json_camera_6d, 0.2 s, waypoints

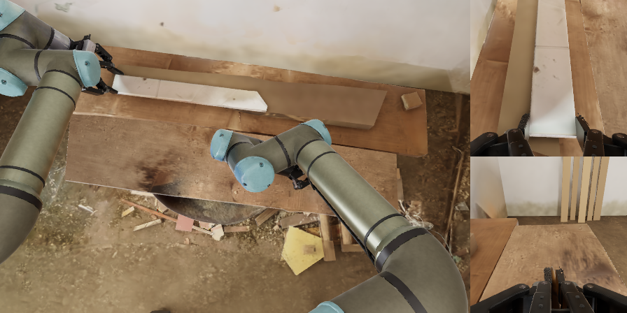R 239 42 954, 88 23 41, -14 96 -25, 8. L -342 -212 997, 51 29 81, -12 96 -26, 55. Camera 973, 0 -26 -97
{"right": {"position": [0.239, 0.042, 0.954], "rotation": [0.448, -0.167, -0.878, -0.135, 0.958, -0.252], "gripper": 0.008}, "left": {"position": [-0.342, -0.212, 0.997], "rotation": [0.850, -0.040, -0.524, -0.118, 0.957, -0.265], "gripper": 0.055}}

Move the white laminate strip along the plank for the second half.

{"right": {"position": [0.239, 0.044, 0.960], "rotation": [0.447, -0.172, -0.878, -0.124, 0.960, -0.252], "gripper": 0.000}, "left": {"position": [-0.342, -0.213, 0.996], "rotation": [0.852, -0.040, -0.522, -0.120, 0.956, -0.268], "gripper": 0.014}}
